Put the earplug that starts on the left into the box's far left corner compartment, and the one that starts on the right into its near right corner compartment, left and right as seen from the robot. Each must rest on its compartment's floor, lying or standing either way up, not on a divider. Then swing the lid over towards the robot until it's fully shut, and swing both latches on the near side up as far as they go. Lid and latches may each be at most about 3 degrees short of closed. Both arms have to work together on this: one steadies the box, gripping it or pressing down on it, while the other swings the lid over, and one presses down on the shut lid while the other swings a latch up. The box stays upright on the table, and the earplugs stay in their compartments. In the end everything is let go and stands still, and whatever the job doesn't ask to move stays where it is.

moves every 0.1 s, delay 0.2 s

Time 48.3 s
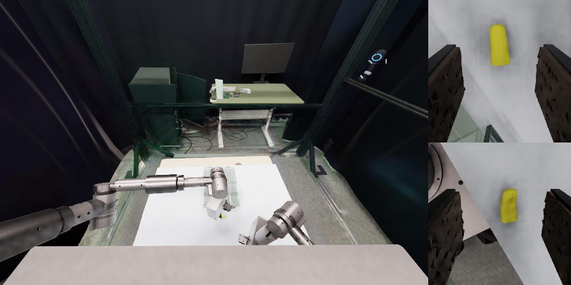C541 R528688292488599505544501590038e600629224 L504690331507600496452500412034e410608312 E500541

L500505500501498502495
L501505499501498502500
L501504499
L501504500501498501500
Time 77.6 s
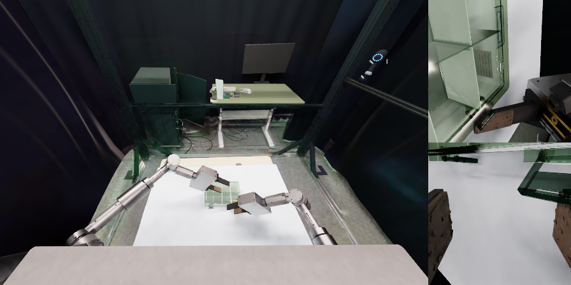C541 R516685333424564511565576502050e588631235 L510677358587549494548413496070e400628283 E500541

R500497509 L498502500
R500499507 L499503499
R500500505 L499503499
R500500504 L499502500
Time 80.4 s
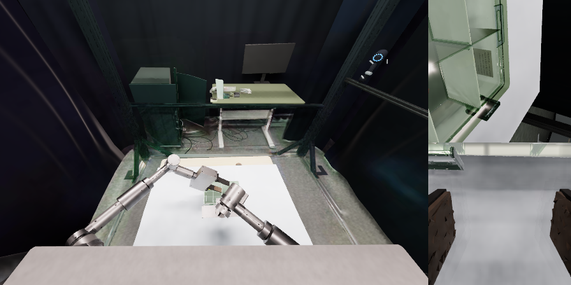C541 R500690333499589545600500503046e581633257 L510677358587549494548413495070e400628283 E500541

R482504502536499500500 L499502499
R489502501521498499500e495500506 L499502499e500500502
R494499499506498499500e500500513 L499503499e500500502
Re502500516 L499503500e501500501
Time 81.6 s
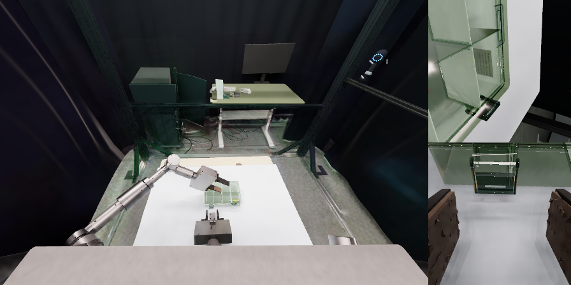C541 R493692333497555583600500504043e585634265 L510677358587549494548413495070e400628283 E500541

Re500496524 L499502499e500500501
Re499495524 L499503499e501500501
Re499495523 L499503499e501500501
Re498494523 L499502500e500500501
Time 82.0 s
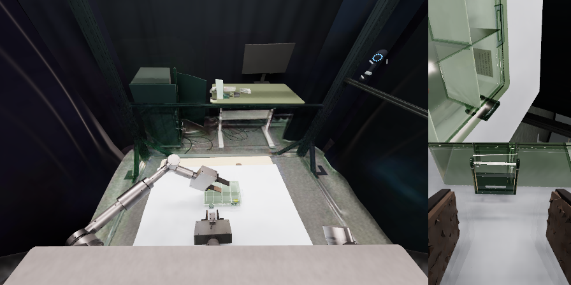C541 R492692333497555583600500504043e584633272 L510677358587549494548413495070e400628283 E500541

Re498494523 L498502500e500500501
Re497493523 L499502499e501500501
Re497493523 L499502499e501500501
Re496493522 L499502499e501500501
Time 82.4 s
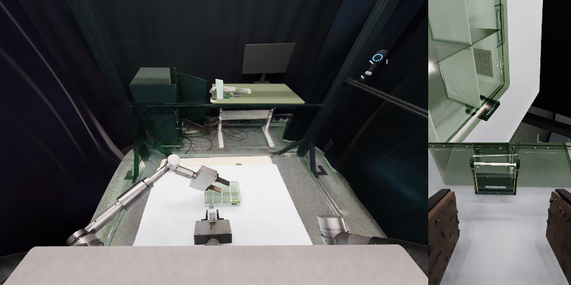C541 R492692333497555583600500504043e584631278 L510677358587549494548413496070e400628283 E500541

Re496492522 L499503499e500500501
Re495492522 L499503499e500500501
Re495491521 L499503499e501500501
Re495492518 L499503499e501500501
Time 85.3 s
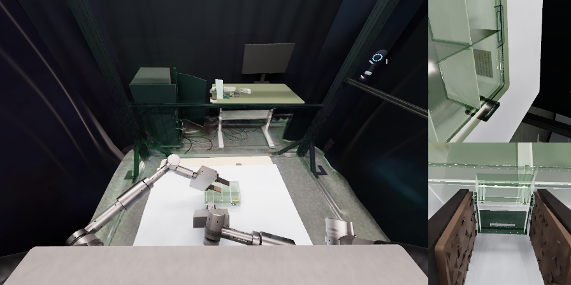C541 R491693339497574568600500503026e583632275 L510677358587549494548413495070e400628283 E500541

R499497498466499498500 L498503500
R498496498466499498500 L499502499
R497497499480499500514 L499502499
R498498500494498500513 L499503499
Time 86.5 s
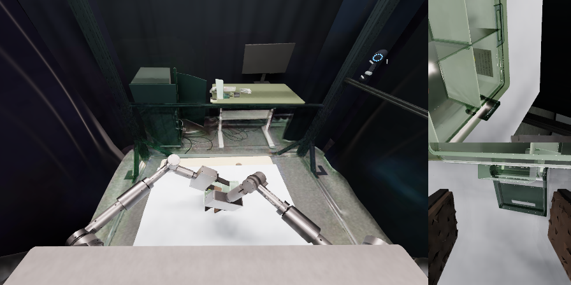C541 R490690335452587510588548505045e596633268 L510677358587549494548413495070e400628283 E500541

R504502498499502517500 L499503499
R503501500499502504500 L499503499
L499502499
L499502499
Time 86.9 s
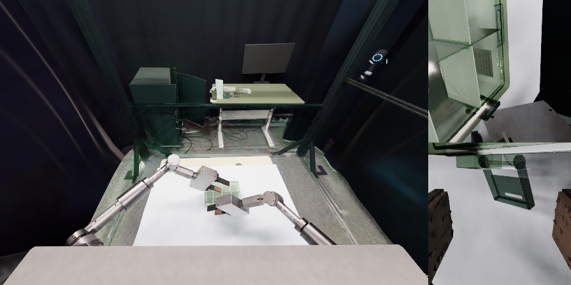C541 R492690334424564511565576503049e605634253 L510677358587549494548413495070e400628283 E500541

L499502499
L499503499
L498503500
L498502499
L499502499
R495499500 L499503499
R490498500 L499502499
R491497499 L499502499
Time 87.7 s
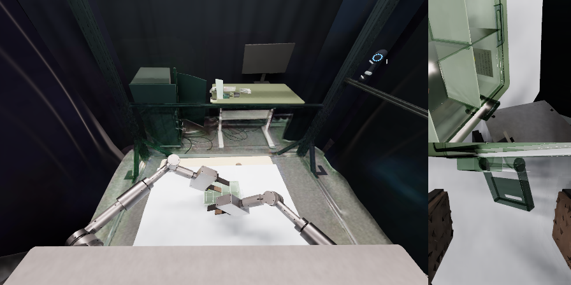C541 R492690334424564511565576503049e604634253 L510677358587549494548413495070e400628283 E500541

R494496499 L499503499
R496492498 L499502499
R497489497 L499502500
R498487499 L499503500
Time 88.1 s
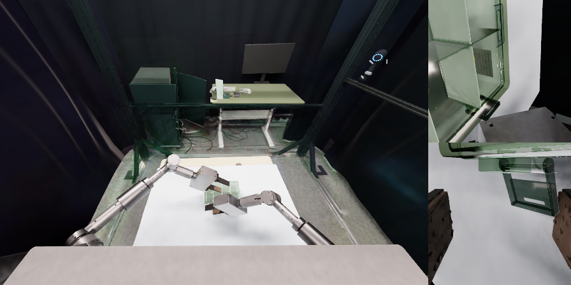C541 R489689334424564512565576502049e603634253 L510677358587549494548413495070e400628283 E500541

R499487502 L499502499
R500491507 L498502499
R500494510 L498502499
R500496509 L499502499
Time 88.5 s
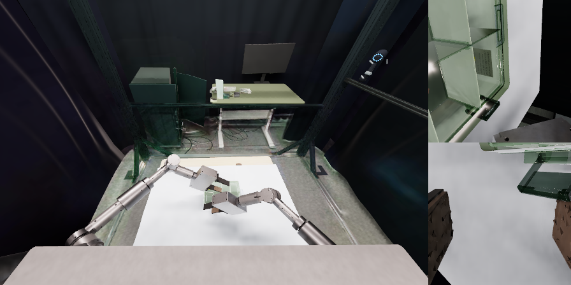C541 R488684334424564511565576503050e603634254 L510677358587549494548413495070e400628283 E500541

R499498507 L499503499
R500500505 L499503500
R500500503 L499503500
R500500502 L499502499
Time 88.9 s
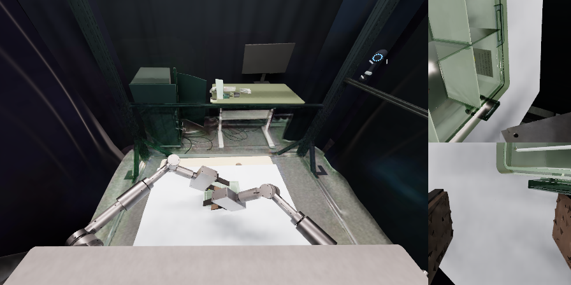C541 R487681336424564511565576503050e602634256 L510677358587549494548413495070e400628283 E500541

L499502499
L499502499
L498502499
L498503499
L499503499
L499503499
L499503499
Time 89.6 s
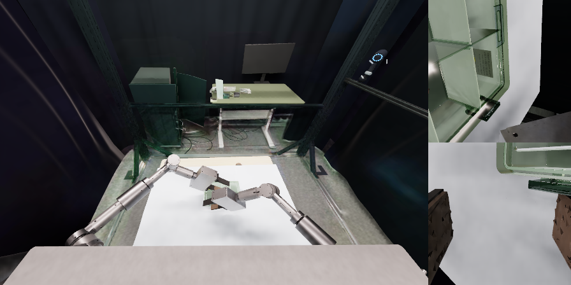C541 R487682336424564510564576502050e602634256 L510676358587549494548413495070e400628283 E500541

R502498494 L499502499
R504496487 L499500500
R513495486 L498493499
R519494488 L498485499
R536491495501502500500 L488481499
R551487500502503500500 L477479499
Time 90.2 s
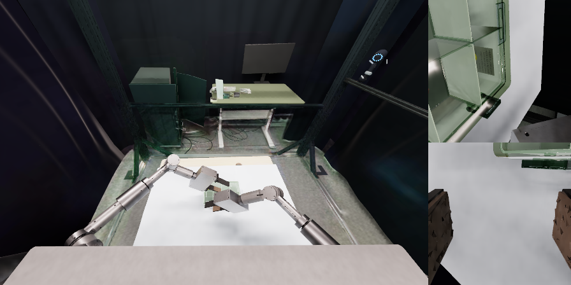C541 R489680334424564511565576504050e604634253 L509676357587550494549413496070e400628283 E500541

R558488502502503500500 L464481499
R557488501501502500500 L456483499
R557487501501503500500 L452483499
R557486502502503500500e526488477 L452483499
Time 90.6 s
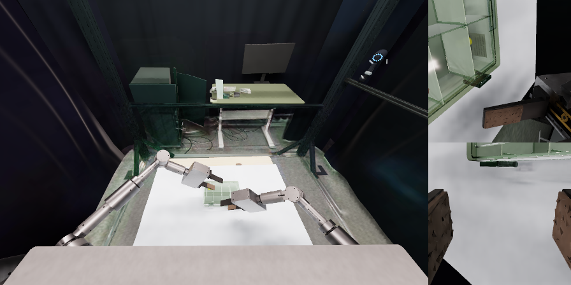C541 R511674333424563516564577503050e618631244 L498667357586550493550413495070e393629280 E500541

R545490501e518490482 L463487499
R533493501500502500500 L473491499
R516497500 L486496499
R504499499 L496499500
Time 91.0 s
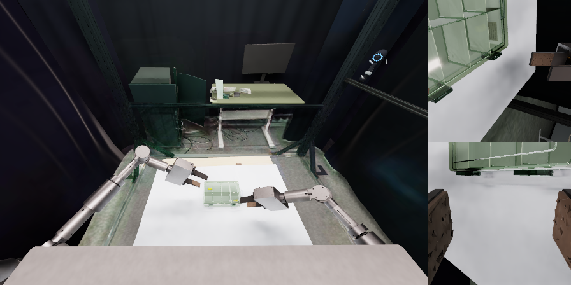C541 R530670334425563520565576503050e628627237 L482661357586550494550414495070e383629277 E500541

hold
hold
hold
hold
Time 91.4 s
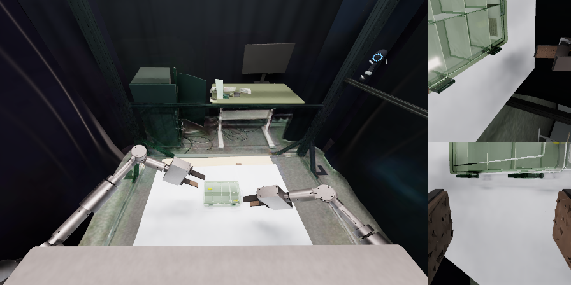C541 R534668335425563521564577502050e629626236 L479660356586550493550413495070e381629276 E500541

hold
hold
hold
hold
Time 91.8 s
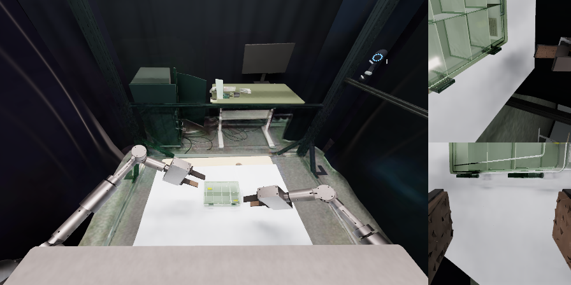C541 R534668335425563520564577502050e629626236 L479660356586550493550413495070e381629276 E500541

hold
hold
hold
hold
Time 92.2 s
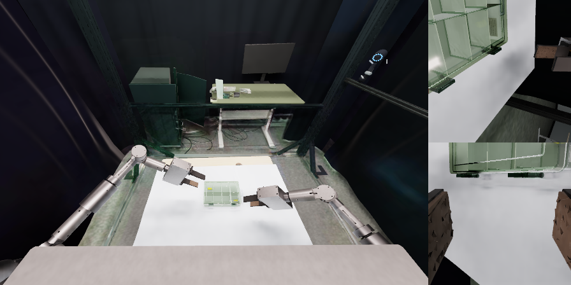C541 R534668335425563520564577502050e629626236 L479660356586550493550413495070e381629276 E500541

done
